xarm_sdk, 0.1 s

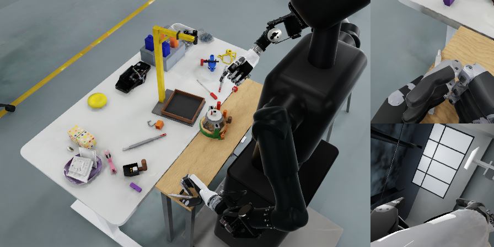R 306 -22 318, 5 96 27, 39 23 -89, 75, tips -14 98 193, -13 194 199, -26 128 150, -48 134 143, -69 139 137. L 206 373 10, 43 46 -77, 65 -76 -9, 24, tips 57 133 191, 60 180 201, 60 135 146, 80 139 136, 101 145 128. Camera -145 775 1143, 40 -48 -78, -77 -64 0
right.set_servo_cartesian([306.0, -22.0, 317.5, -72.9, -21.4, -9.3])
right.set_gripper_position(660)
right.move_thumb(-14.1, 98.1, 192.6)
right.move_index(-12.8, 193.7, 198.9)
right.move_middle(-26.3, 127.5, 149.7)
right.move_ring(-47.7, 133.9, 143.5)
right.move_little(-68.8, 139.3, 137.3)
left.set_servo_cartesian([205.8, 373.5, 10.3, -173.5, -38.9, 36.5])
left.set_gripper_position(213)
left.move_thumb(57.4, 132.7, 191.4)
left.move_index(60.1, 179.9, 200.8)
left.move_middle(59.8, 135.4, 146.1)
left.move_ring(79.7, 139.3, 136.2)
left.move_little(100.6, 144.6, 128.3)

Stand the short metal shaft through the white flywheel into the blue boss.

right.set_servo_cartesian([306.3, -22.2, 317.6, -72.9, -21.4, -9.3])
right.set_gripper_position(695)
right.move_thumb(-14.1, 98.3, 192.7)
right.move_index(-13.0, 193.1, 199.0)
left.set_servo_cartesian([205.9, 373.4, 10.2, -173.6, -38.9, 36.5])
left.set_gripper_position(227)
left.move_thumb(57.3, 133.4, 191.3)
left.move_index(60.1, 179.3, 200.7)
